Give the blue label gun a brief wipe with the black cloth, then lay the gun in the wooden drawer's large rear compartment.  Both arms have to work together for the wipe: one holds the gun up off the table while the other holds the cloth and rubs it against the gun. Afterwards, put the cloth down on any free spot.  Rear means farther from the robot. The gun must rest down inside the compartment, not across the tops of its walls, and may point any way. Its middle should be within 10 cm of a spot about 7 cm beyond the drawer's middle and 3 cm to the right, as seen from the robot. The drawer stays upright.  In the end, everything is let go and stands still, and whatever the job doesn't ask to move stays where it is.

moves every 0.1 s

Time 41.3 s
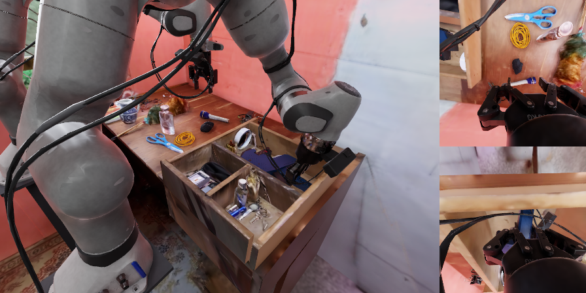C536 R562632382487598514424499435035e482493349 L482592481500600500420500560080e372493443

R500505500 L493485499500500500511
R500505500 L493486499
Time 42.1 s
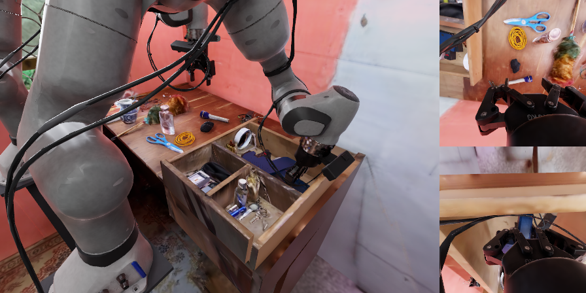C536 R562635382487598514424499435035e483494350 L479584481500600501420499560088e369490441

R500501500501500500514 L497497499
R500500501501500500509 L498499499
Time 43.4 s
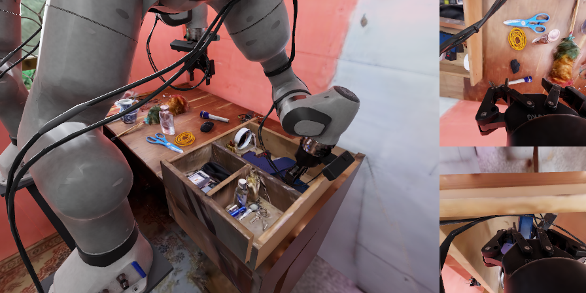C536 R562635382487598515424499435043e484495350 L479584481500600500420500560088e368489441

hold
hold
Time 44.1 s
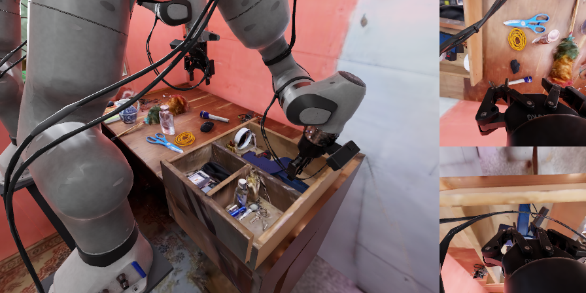C536 R563623382487598515424500435043e479489345 L479584481500600500420500560088e368489441

R495445498500500500511
R492447499500500500511
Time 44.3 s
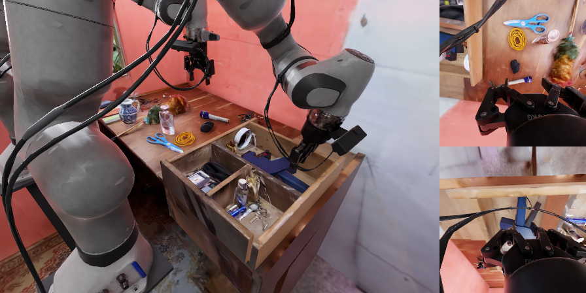C536 R562612382487598515424500435050e474485340 L479584481500600500420500560088e368489441

R488449498500500500526
R487449498499500501517
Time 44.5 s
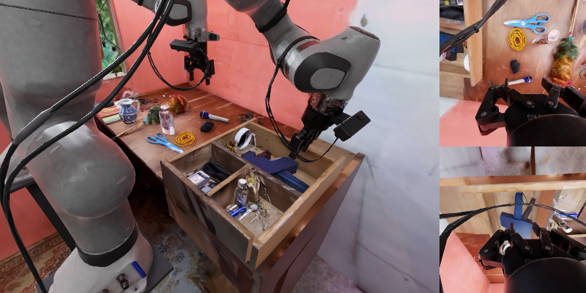C536 R560604382487598515424501435056e470482336 L479584481500600500420500560088e368489441

R487448497499500501532
R488448497499500500522
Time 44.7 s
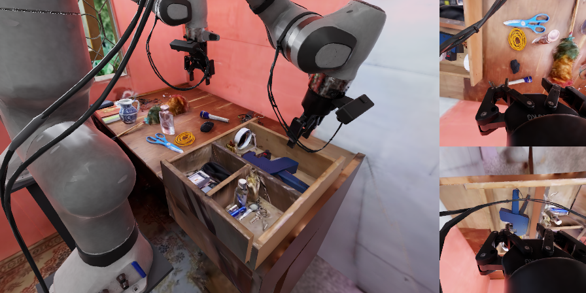C536 R557590381487598515424500435079e464478329 L479584481500600500420500560088e368489441

R493470499500500500514
R497492500
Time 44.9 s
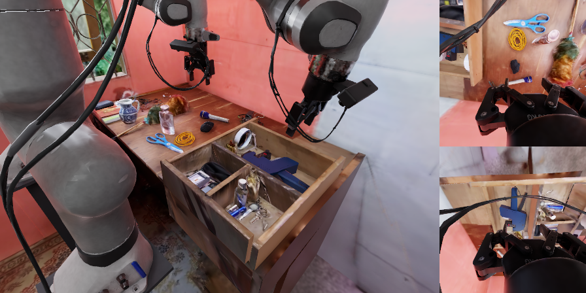C536 R556584381487598515424500435088e461477326 L479584481500600500420500560088e368489441

R501508500
R502504501
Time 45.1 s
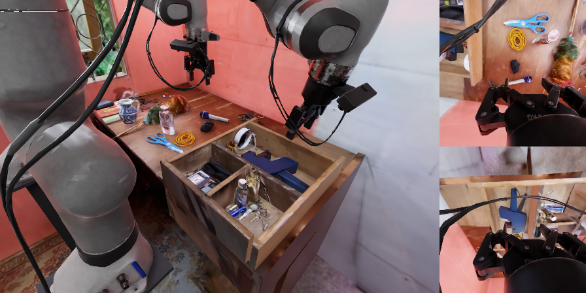C536 R556586381487598514424500435088e462477327 L479584481500600500420500560088e368489441

R500498501
hold
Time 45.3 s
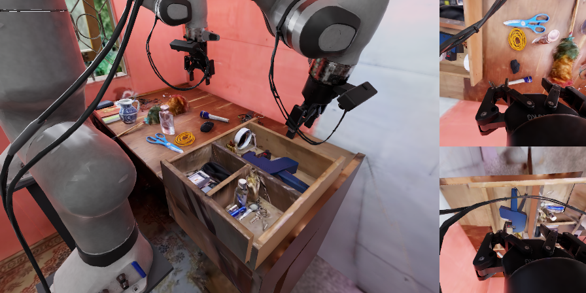C536 R556585381487598515424500435088e462477326 L479584481500600500420500560088e368489441

hold
hold
hold
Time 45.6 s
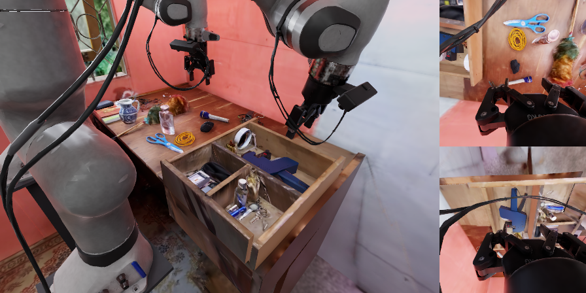C536 R556585381487598515424500435088e462477326 L479584481500600500420500560088e368489441

hold
hold
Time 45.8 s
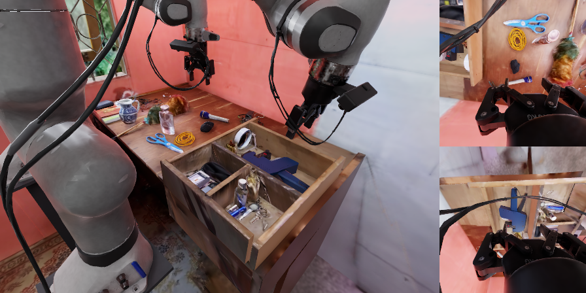C536 R556585381487598515424500435088e462477326 L479584481500600500420500560088e368489441

hold
hold
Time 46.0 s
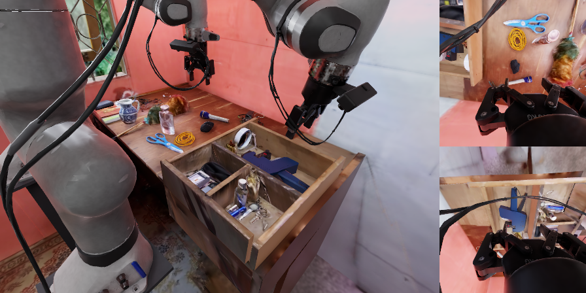C536 R556585381487598515424500435088e462477326 L479584481500600500420500560088e368489441

hold
hold
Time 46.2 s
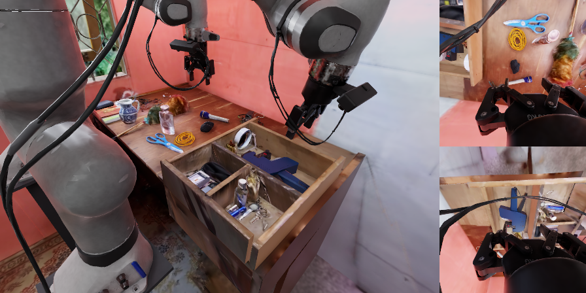C536 R556585381487598515424500435088e462477326 L479584481500600500420500560088e368489441

hold
hold
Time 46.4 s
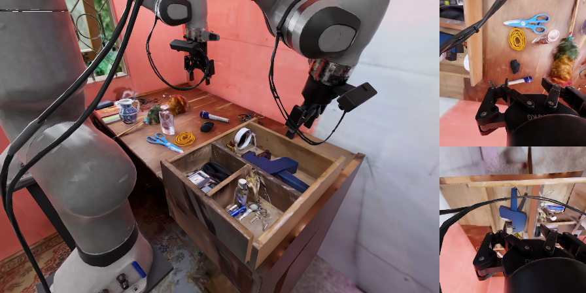C536 R556585381487598515424500435088e462477326 L479584481500600500420500560088e368489441

hold
hold
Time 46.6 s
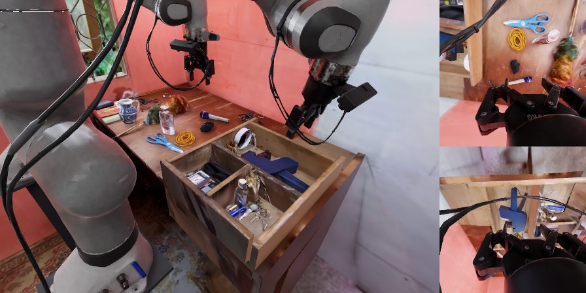C536 R556585381487598515424500435088e462477326 L479584481500600500420500560088e368489441

done
